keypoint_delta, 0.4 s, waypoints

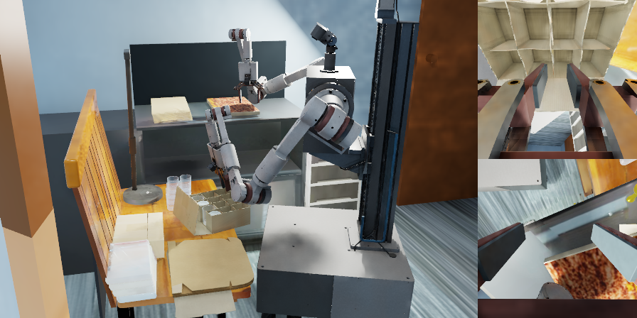R 51 514 2186, 5 100 -2, -98 5 17, 78. L -53 764 1773, 19 97 13, -48 -2 88, 25. Camera 897, 0 34 94, 100 0 0

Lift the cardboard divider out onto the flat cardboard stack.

R500500500500500500500500500 L472515479490504483486502491
